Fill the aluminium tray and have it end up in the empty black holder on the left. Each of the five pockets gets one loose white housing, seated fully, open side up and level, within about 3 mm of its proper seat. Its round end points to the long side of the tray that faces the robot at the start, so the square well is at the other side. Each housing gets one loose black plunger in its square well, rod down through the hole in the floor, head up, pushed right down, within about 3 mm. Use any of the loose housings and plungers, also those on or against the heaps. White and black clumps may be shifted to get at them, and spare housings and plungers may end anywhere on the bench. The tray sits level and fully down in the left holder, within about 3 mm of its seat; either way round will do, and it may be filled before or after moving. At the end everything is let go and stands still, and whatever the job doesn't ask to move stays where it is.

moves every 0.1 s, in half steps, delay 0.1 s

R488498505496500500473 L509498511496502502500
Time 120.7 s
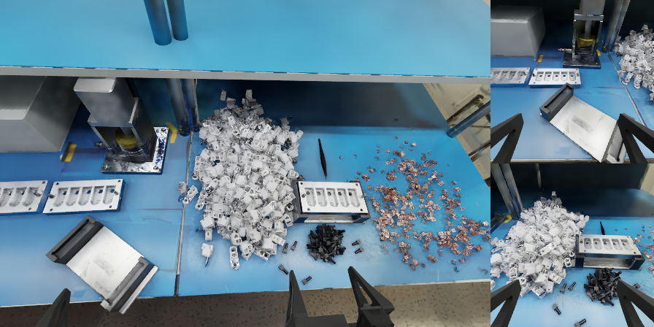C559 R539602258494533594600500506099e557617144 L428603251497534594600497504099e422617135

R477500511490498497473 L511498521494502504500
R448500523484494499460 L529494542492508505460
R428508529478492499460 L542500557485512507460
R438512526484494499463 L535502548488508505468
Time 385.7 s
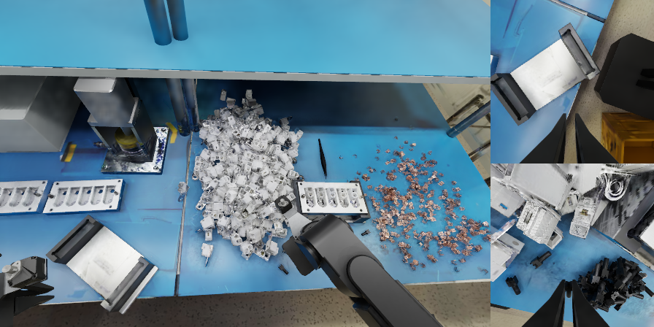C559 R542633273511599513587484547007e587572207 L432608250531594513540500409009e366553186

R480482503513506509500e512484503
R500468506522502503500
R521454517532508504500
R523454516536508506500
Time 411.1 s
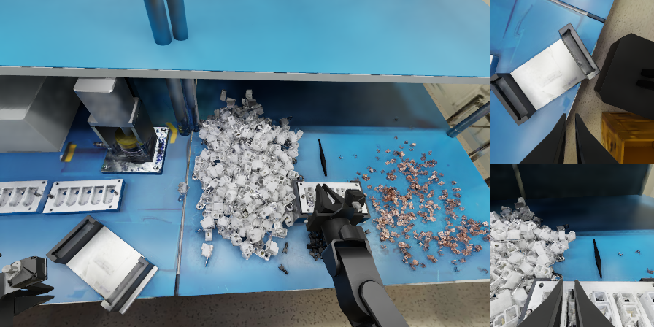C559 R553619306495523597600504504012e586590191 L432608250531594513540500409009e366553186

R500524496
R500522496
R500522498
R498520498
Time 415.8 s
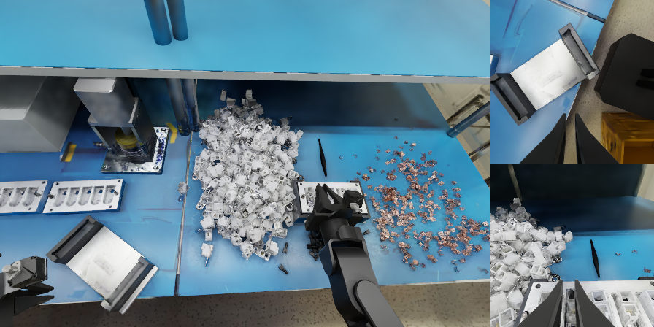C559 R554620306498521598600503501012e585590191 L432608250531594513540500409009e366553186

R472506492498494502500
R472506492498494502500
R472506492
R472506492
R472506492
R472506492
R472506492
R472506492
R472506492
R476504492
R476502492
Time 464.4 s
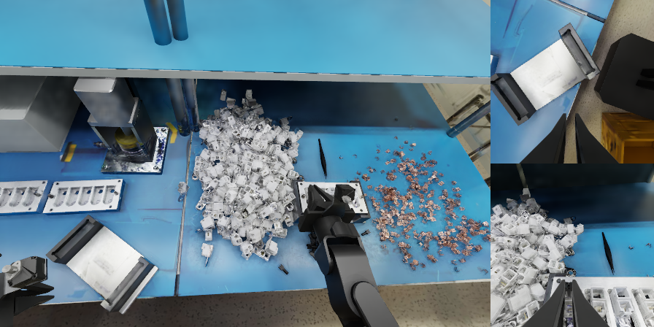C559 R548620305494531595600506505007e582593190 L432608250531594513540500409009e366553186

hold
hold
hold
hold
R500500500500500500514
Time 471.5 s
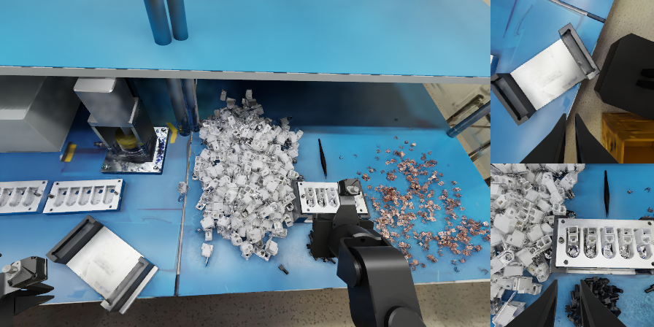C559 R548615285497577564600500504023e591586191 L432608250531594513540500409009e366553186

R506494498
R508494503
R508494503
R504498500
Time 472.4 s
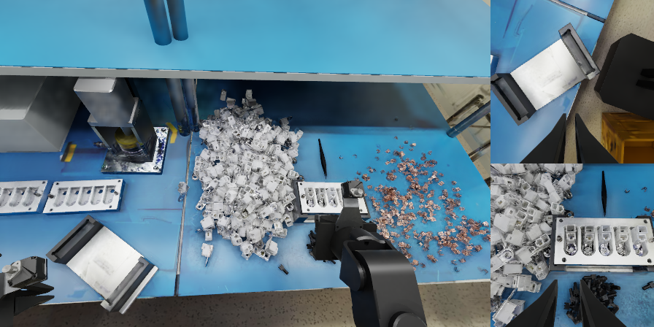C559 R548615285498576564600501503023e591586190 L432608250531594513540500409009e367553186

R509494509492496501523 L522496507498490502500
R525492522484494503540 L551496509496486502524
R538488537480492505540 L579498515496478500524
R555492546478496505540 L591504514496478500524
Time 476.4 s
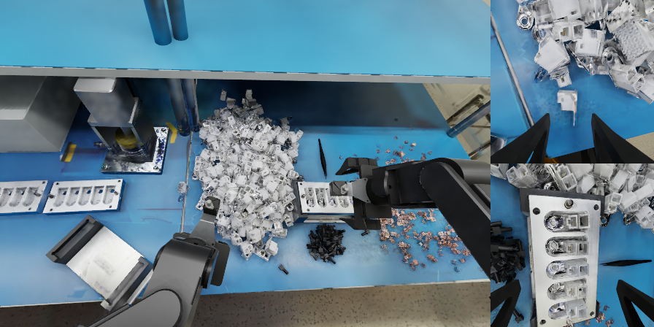C559 R564621300475593527499472596100e583541222 L489630269507597525597499477043e424569217

R498508500
R498504500
hold
hold
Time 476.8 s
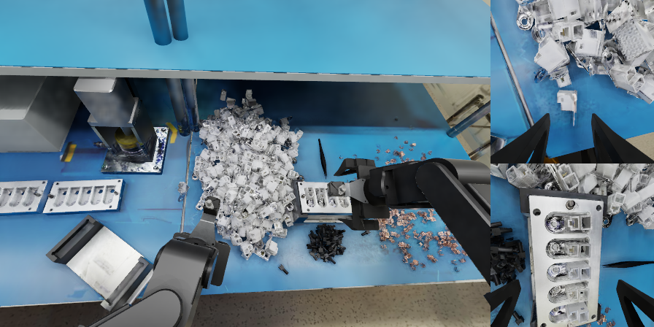C559 R564622299475593526499473596100e582542223 L489630269507597525597499477043e424569217

hold
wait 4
L500506500
L500512502
L498524504500502502500
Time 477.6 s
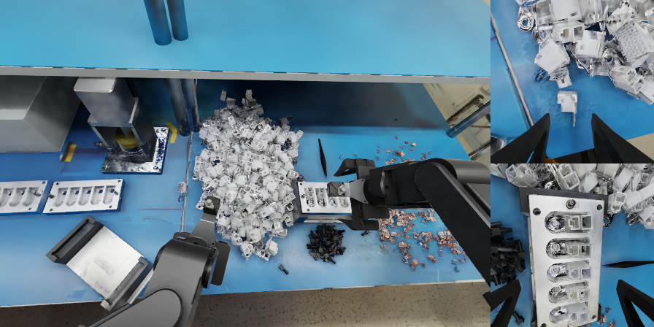C559 R564622299476594526499473596100e582542223 L489630270507596525597499477043e425569217

L496536504498504502500
L494538504
L494540500
L499536492
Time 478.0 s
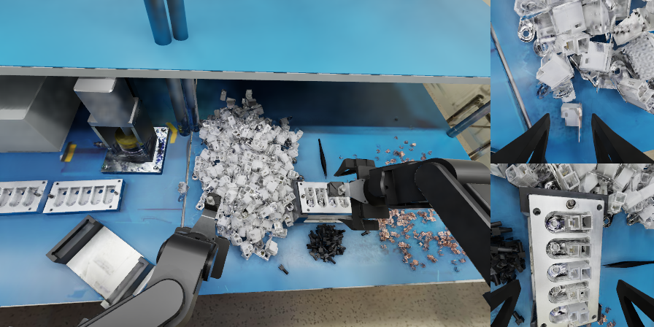C559 R564622299476594526499473596100e582542223 L488633273506596527597501475043e426569217

L501528490
L501518490
L501514490
L503512488496502498472
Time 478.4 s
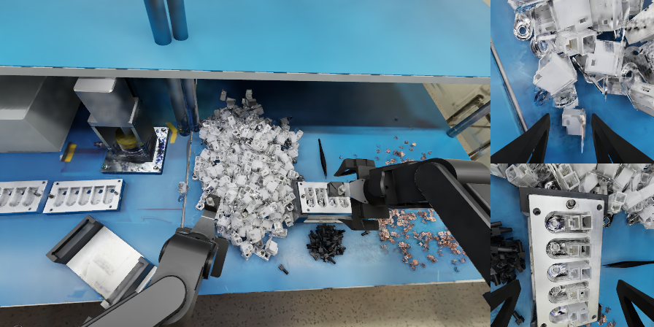C559 R564622299476594526499473596100e582542223 L488636273505596526597501476043e427570216

L503512488496502498472
L501512490496500498485
L501512490498500498494
L499512490498500498494
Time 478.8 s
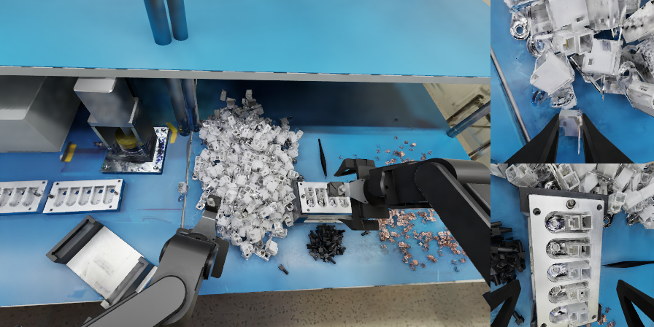C559 R564622299476594526499473596100e582542223 L488636273506596526597501475023e427570216

L499512490498500500494
L499506490496500500504
L499500490
L488484493
L476470496
L453462511
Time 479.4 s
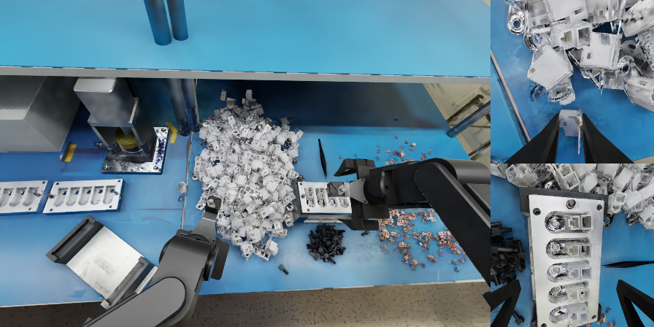C559 R564622299476594526499473596100e582542223 L488635271506597523597500474023e424570216

L430462527
L444470526
L448480529
L446490528
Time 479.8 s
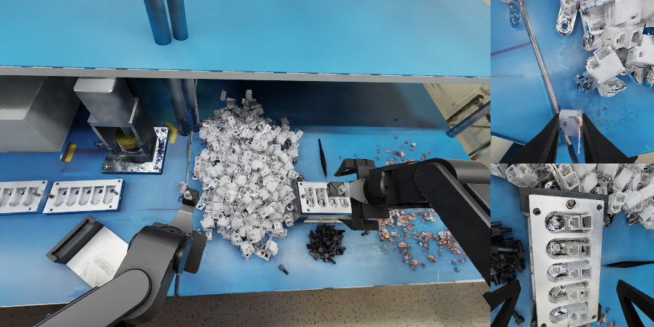C559 R564622299476594526499473596100e582542223 L477632274506597523597500474023e417567216

L446490530e468496492
L432496534504494502500e467498490
L434508528502494500500
L445518516
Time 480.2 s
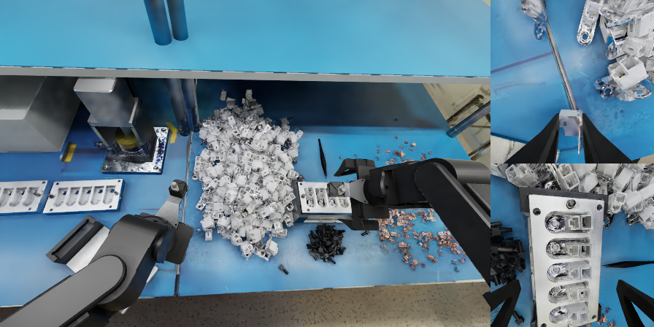C559 R564622299476594526499473596100e582542223 L471631278507597525596500473023e413567215

L451524513
L468528504
L478528499
L484520499
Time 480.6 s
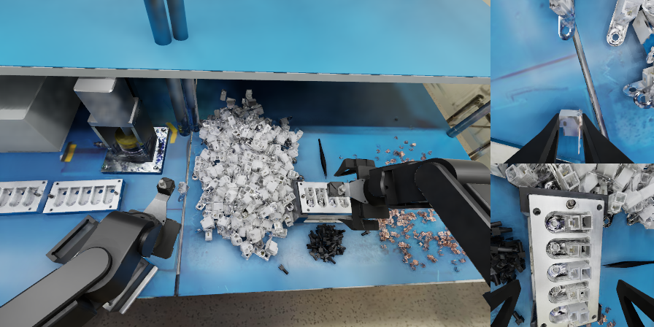C559 R564622299476594526499473596100e582542223 L464635280507597525596500474023e411567214

L488514499
L490510499
L490510499
L488510497500498502520
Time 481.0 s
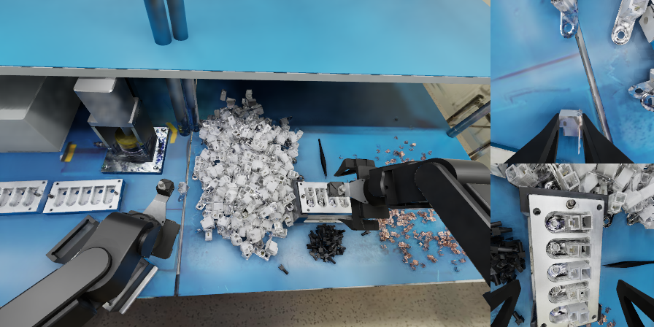C559 R564622299476594526499473596100e582542223 L464636280507597525596500473023e411568214

L486510497500498502520
L490508497498500500513
L492504499
L492504499
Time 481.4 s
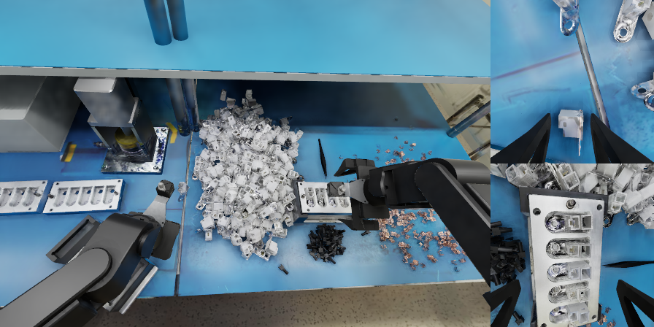C559 R564622299476594526499473596100e582542223 L464637280507597525596500474041e411568213

L494502500
L494502500
L496496500
L498490498
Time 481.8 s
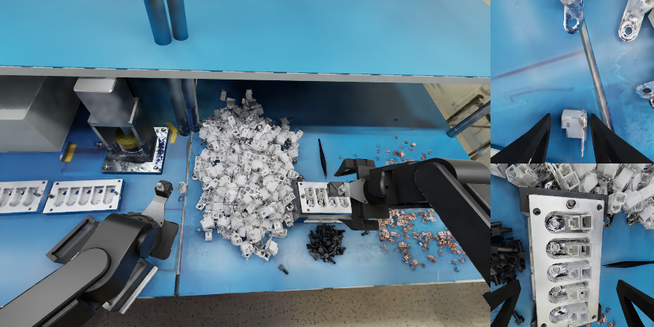C559 R564622299476594526499473596100e582542223 L463637280507597525597500474041e410568213

L502476496
L502466496
L508454497
L506448498
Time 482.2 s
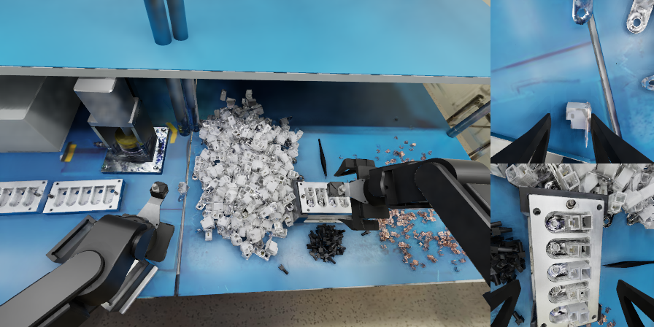C559 R564622299476594526499473596100e582542223 L461635278506597522597500475041e408568212

L498442496506506498500
L489442491506508498500
L477446480504518498500
L474446476502528498500
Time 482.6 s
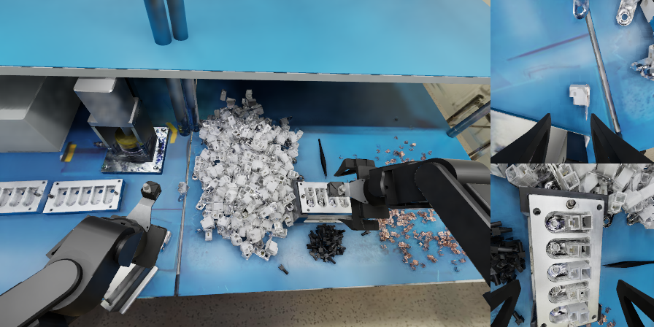C559 R564622299476594526499473596100e582542223 L458628274507597522595500470041e400564210

L472444474504532498500
L472446474504534498500
L474450468502536496500
L470452470504534496500
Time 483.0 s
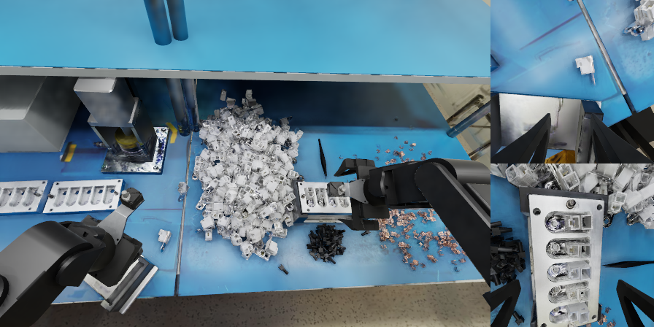C559 R564622299476594526499473596100e582542223 L451620268515597520586498448041e388559205

L468454470506534496500
L468456470506534496500
L468458470506534496500
L468458470506534496500
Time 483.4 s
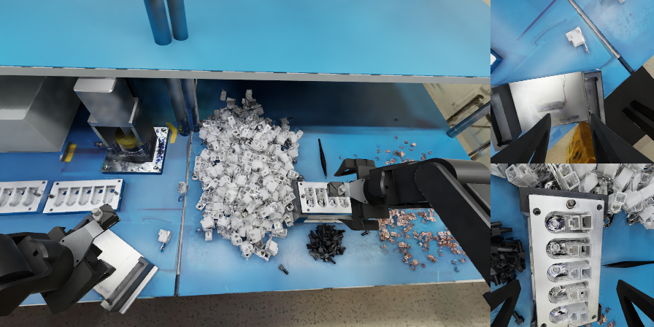C559 R564622299476594526499473596100e582542223 L444615260522596517570497429041e378553199

L468462470506532496500
L472468476506526498500
L479474483506518498500
L487480485506518496500
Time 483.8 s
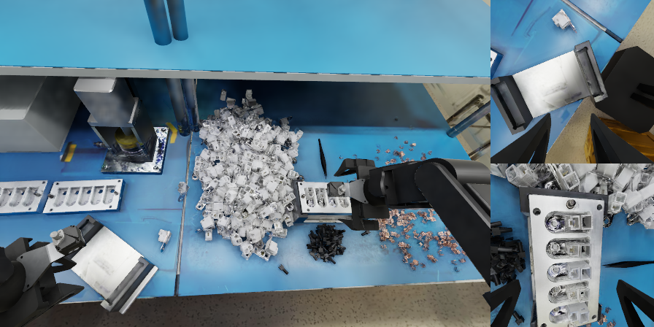C559 R564622299476594526499473596100e582542223 L437610255527595515556497417041e371549193

L489484483504518498500
L487486489504514500500
L491488491504512498500
L493488491504510498500
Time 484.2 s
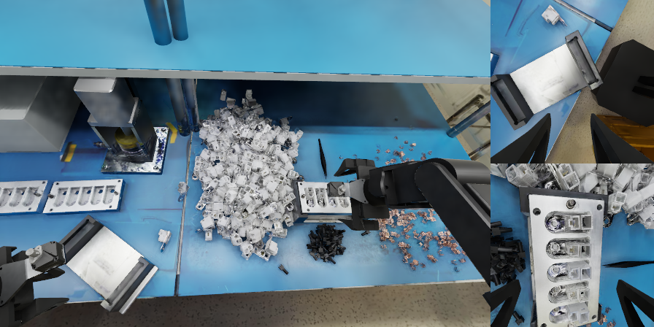C559 R564622299476594526499473596100e582542223 L435609252530594513548497412041e368547190

L494490496504506500500
L494492496504508502500
L497494492504512500500
L495496492504510500500
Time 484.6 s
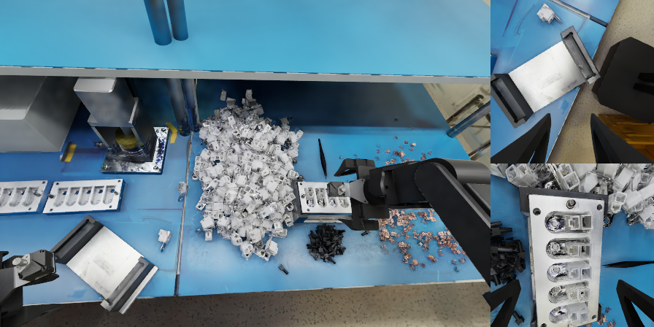C559 R564622299476594526499473596100e582542223 L433609250532594513542498409041e366546189

L492496497504504502500
L500494500
L504494500
L506494500
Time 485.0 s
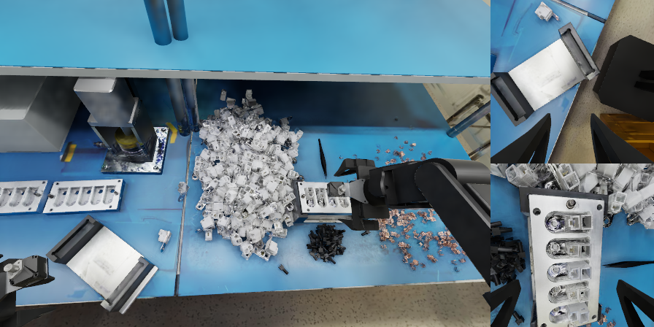C559 R564622299476594526499473596100e582542223 L432609249532594513542498409041e366546188

L506494500
L506496500
L504494500
L504494502
L502496502
hold
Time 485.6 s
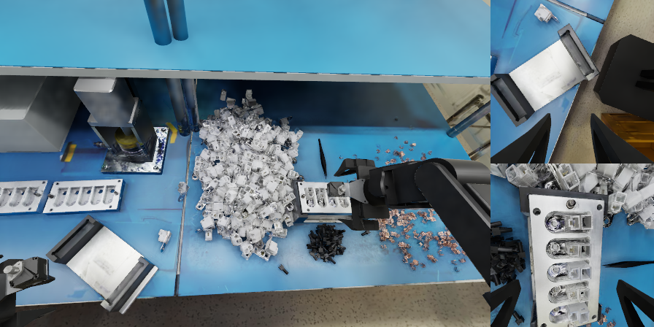C559 R564622299476594526499473596100e582542223 L432608250532594514541499409041e366545188

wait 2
R498504500
R498508502
R494516504
R494526504
R494532502
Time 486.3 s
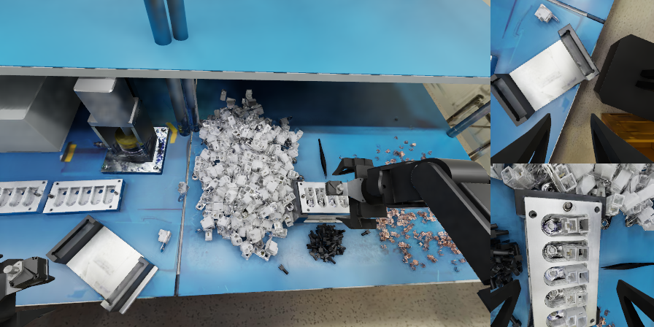C559 R562623301475593527499472596100e579542224 L432608250532594514541499409041e366545188

R496536500
R500532498
R502526498
R504518498
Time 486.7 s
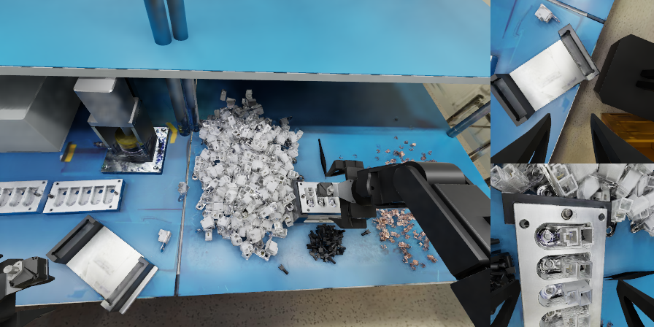C559 R561627302475593526499472596100e575544226 L432608250532594514541499409041e366545188

R504516496e480506507
R504512496
R504504498
R502500500498500498461
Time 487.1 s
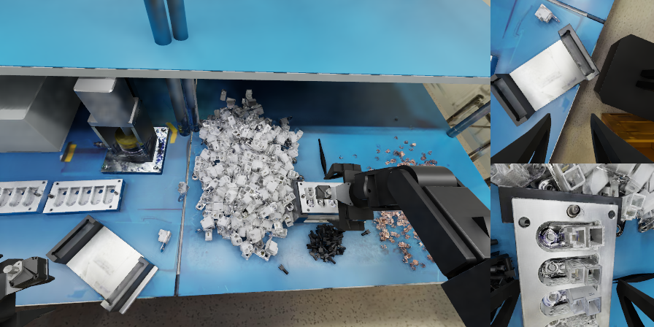C559 R561630301475593525499473596100e572544227 L432608250532594514541500409041e366545188

R502500500498498498461
R502498502500498498475
R502498500500500498480
R500498500500500500480
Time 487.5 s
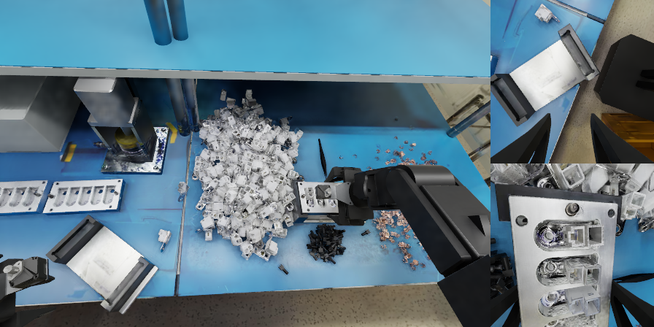C559 R561630301476594525498473596081e571544227 L432608250532594514541500409041e366545188

R502498500500500500480
R502496500
R500496500
R500490502
R498484506
R495476508
R497468510
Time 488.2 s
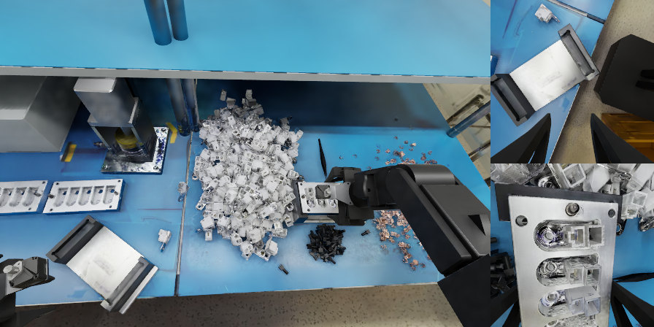C559 R561630301476594524498474597081e571544227 L432608250532594514541500409041e366545188

R497458512
R493452514
R493446508504500504490
R490444503506500506490
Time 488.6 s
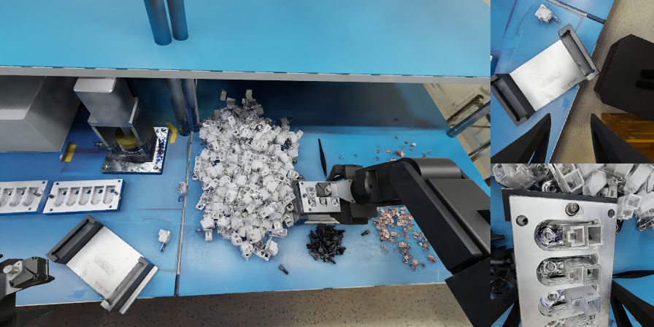C559 R561626300479595522497477597081e573542227 L432608250532594514541500409041e366545188

R478442497508498507490e568502466
R467440486508498507490e571512461
R442450474509498513490
R435458460505496508490
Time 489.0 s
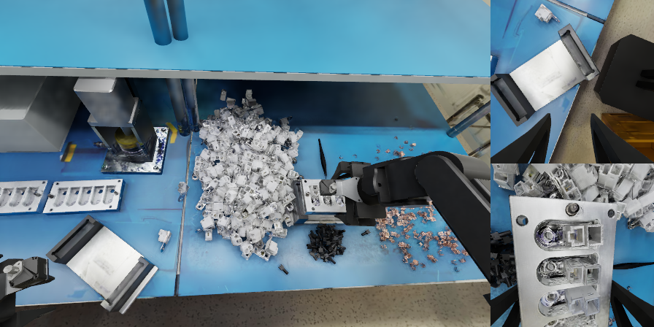C559 R558618296480595523500476597081e584543221 L432608250532594514541500409041e366545188

R452470475505494508490
R453468481508494507490
R454464475508502503490
R454470475507498509490
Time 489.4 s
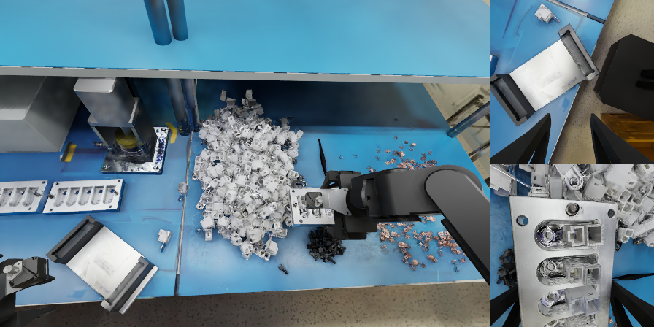C559 R551615290480595523499476597081e590548216 L432608250532594514541500409041e366545188

R450476473506496506490
R448470472506500504490
R453472479505496508490
R449476477506498506490
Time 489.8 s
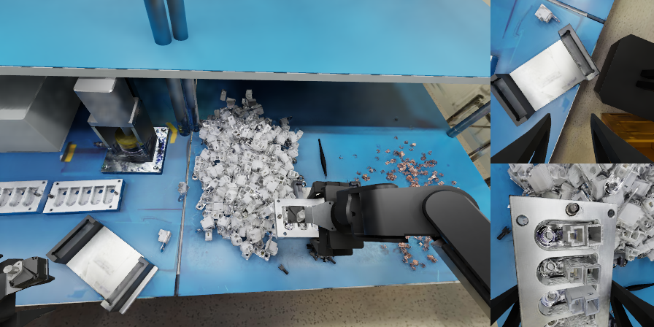C559 R540614282478595523497476597081e593552213 L432608250532594514541500409041e366545188

R448476472506502504490
R448478472506496506490
R444480472506496506490
R442482472506500504490
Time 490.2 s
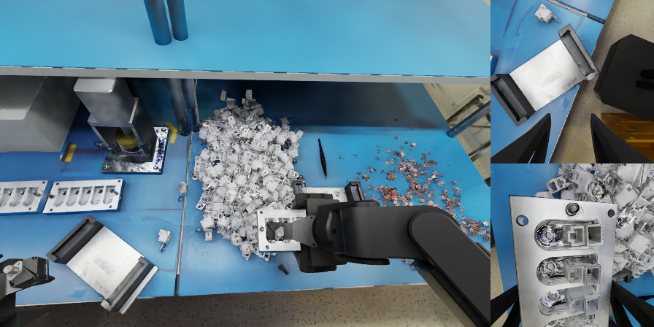C559 R533613277479595524499475597081e593555212 L432608250532594514541500409041e366545188

R440484470504496506490
R436486468503496508490
R428488469504498506490
R428490467502494506490
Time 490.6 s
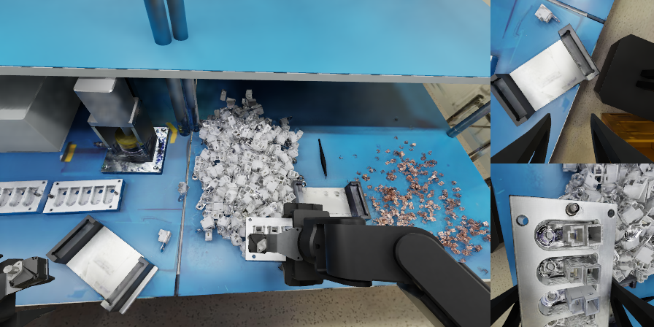C559 R525614271480595526502474597081e592559211 L432608250532594514541500409041e366545188

R420494467501494508490e474534504
R422498465504496506490e472538502
R432494471503496508490
R430492471504496506490
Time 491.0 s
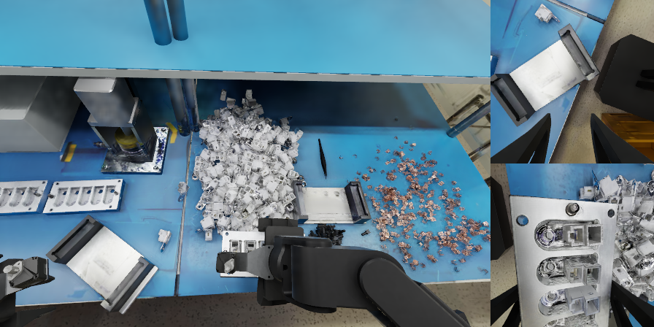C559 R513617264478595524499475597081e588564211 L432608250532594514541500409041e366545188

R429494477506500504490
R437498476504496506490
R434506468502494506490
R434512472
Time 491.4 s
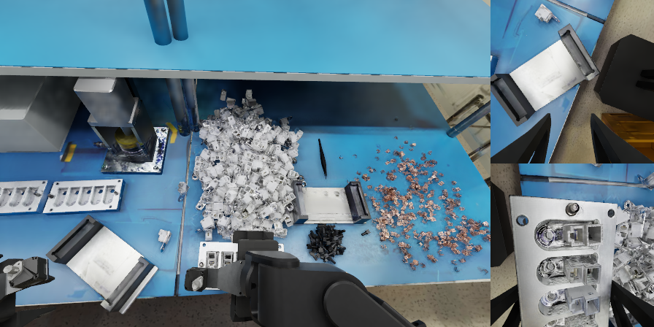C559 R504618261478594526501474596081e583569212 L432608250532594514541500409041e366545188

R441506476502496504490
R436512472500494506490
R443516480502498504490
R451514483
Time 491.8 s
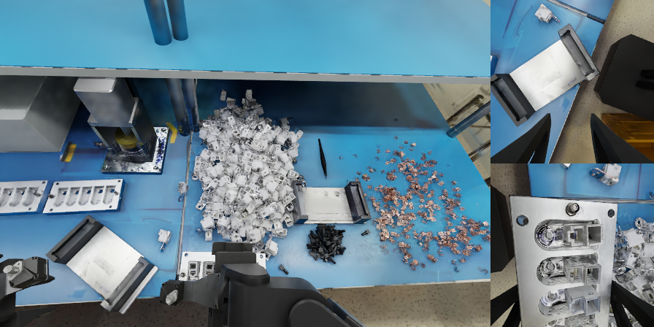C559 R496623257478594527501473596081e577573212 L432608250532594514541500409041e366545188

R457516485
R468518494e480506507
R470518496e482504507
R480508499
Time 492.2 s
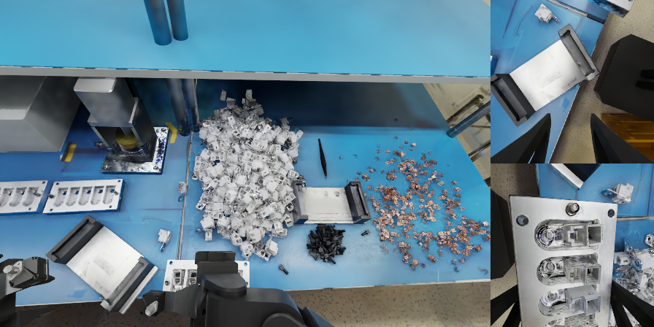C559 R490628253478594525499474597081e573576213 L432608250532594514541500409041e366545188

R480500507
R482502507
R480506503
R482508501
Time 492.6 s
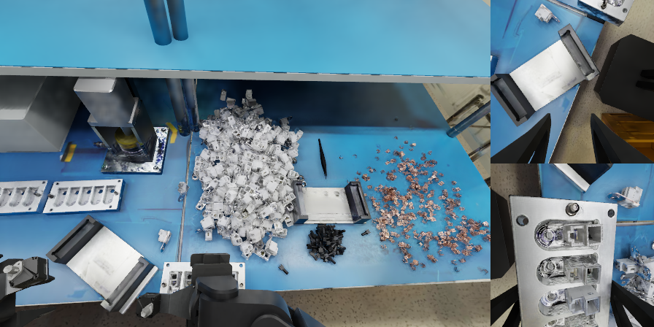C559 R488629254478594526500473596081e571576213 L432608250532594514541500409041e366545188

R484508501
R484508503
R484504503
R486502501
